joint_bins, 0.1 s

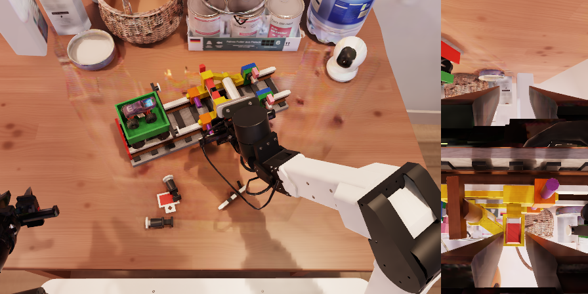R joints 35 109 57 23 12 3, 429 -23 100, 81 36 -47, -41 91 -2, 24. L joints 13 24 28 -40 2 1, 205 346 156, 79 18 -59, -21 98 2, 34. Camera 3 -4 784, 45 -2 -90, 2 -100 3

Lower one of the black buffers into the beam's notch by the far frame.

128 127 128 128 128 128 72 128 130 130 124 136 141 100
